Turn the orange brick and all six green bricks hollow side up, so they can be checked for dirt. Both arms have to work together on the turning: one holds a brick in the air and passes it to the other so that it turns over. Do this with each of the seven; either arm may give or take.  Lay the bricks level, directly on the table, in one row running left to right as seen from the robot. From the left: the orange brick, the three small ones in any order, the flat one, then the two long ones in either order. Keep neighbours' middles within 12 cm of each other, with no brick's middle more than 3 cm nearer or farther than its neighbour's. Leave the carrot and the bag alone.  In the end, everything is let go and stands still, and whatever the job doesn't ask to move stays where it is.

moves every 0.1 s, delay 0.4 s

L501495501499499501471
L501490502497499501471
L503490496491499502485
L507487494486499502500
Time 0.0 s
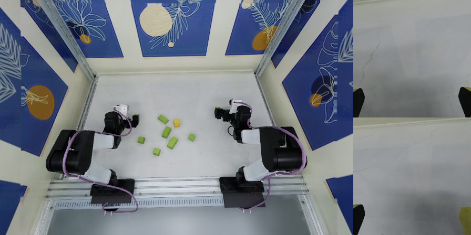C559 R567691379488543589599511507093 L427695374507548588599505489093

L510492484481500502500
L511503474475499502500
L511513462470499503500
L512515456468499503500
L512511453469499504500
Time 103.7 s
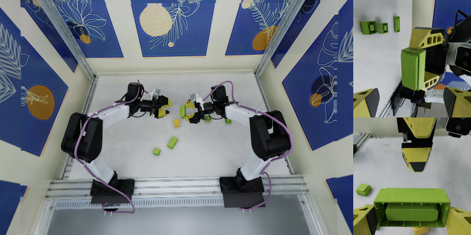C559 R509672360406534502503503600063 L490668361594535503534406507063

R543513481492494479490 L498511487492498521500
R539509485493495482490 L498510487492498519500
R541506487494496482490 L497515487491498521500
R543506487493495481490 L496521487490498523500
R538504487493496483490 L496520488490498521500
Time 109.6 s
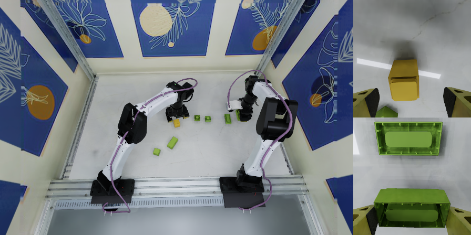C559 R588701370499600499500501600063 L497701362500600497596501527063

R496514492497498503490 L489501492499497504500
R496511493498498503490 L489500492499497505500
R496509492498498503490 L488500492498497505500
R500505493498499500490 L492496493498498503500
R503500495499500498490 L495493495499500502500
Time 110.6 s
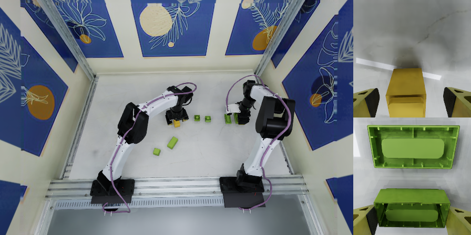C559 R588707370498600499500501600063 L498705363501600499596500528063

R502500494 L493493493498499503500
R502500494 L493493492498499503500
R502500494 L493494492498499503500
R503500494 L493494492498499503500
R503500494 L493494492498499503500
R502500494 L493494492498499503500
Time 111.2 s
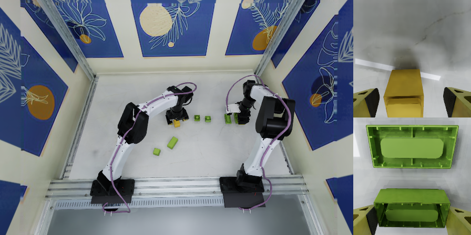C559 R588707370498600499500501600063 L498705363501600499596499528063

R502500494 L493493492498499503500
R502500494 L493494492498499503500
R501500494 L493494493498499503500
R501499495 L493494493498499503500
R501498496 L493494493498499503500
R501498496 L493494493498499503500
R501498496499500500529 L493494492498499503460
R501498496499500500529 L494494494498499502460
R500498497499500500519 L495494496499500502479
R500497499 L496494496499500501494
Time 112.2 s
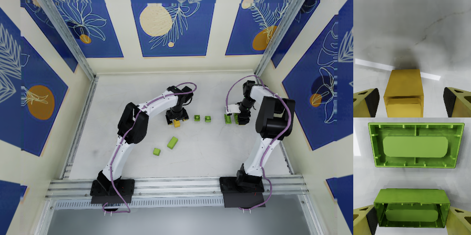C559 R588707369499600498500502600063 L498705363501600499596499528063

R500497499 L496494497499500501494
R500497499 L497494497500499501494
R500497499 L497494497500499501504
R500497499 L497494497
R499491499500500504500 L497494497
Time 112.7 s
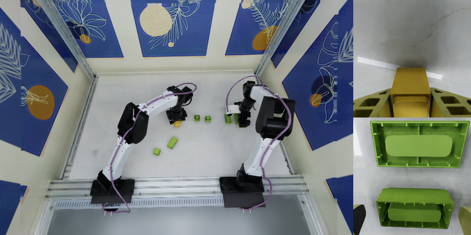C559 R588707369499600498500502600091 L497705362500600497596501528030

R498485500500500508500 L497494497
R494474500500499515500 L495491495499500502500
R487464501501499522500 L494488494498500502500
R473459499502499527500 L496474495499500497500
R460459494501498530500 L500460499501501492500
R449462491501498530500 L503457501503501485500
R444463492502498529500 L505462500503502480500
R448467493502499525500 L504475500501503480500
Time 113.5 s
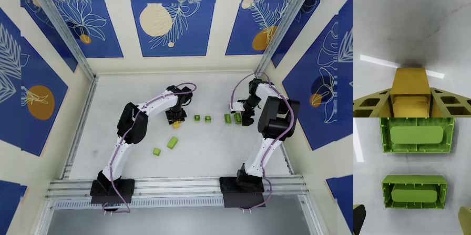C559 R590701369486599498502502600091 L495703360497600495596504528030

R446470493502499524500 L505488503501503480500
R442474492501499523500 L509495506502504479500
R439476489500499524500 L511496506503505478500
R453481490499501519500 L513494509504504481500
R454480492499502519500 L515491511506504479500
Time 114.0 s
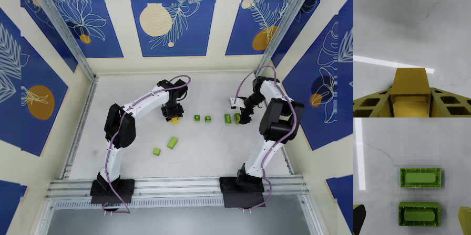C559 R576691367460592500501501600091 L494688358513599499595488529030

R452479492500502520500 L514491510506505478500
R445477492500502522500 L512491508506505476500
R455479497501502519500 L512491510506504480500
R456478501503502519500 L514489511507504479500
R454478501503502520500 L515488511507505478500
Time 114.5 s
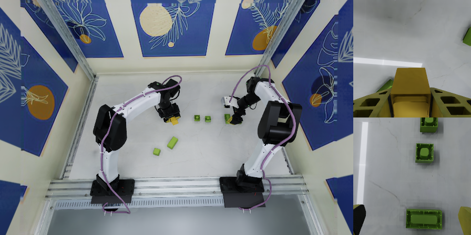C559 R561687363444583498499501600091 L493687356529596499592473527030

R447476498503502522500 L512488509507505476500
R457477500503502519500 L512488511507505480500
R458476501504502520500 L512486510508505479500
R455475502504502521500 L514485510509506477500
R448473498503501523500 L511485507508506476500
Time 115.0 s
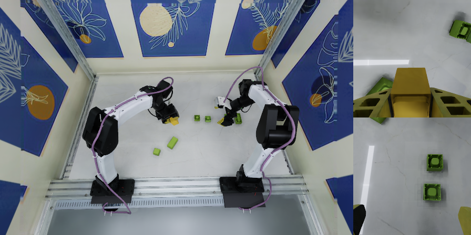C559 R546683359431572497498502600091 L493686356545589500586457526030

R457475500503500520500 L511484510508505479500
R458472501504501523500 L512481510509506476500
R456471501504501526500 L512479508510506473500
R459473499504500524500 L510481507510506475500
R460470500505498527500 L510477508511506473500
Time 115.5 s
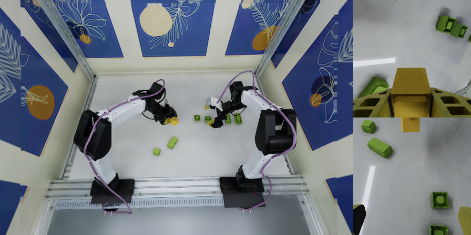C559 R531678357420560498499501600091 L493684355559581502578442524030

R464468502505498530500 L511473508512507470500
R469469500505497533500 L508471506512507466500
R474468499506496534500 L507468504512507465500
R482466499509495533500 L507465503513508464500
R487463498511493532500 L507461502514509463500
